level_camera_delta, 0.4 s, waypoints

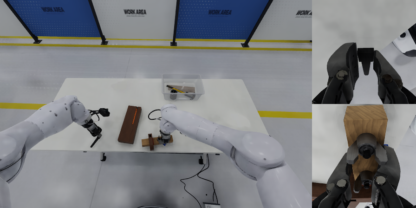R 38 761 263, -8 100 -3, 14 -2 -99, 37. L -338 746 286, 20 97 -16, 74 -26 -62, 19. Camera 808, -1 83 56, 100 1 0

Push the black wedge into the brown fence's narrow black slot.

R500500500500500500463 L576462497529533466481
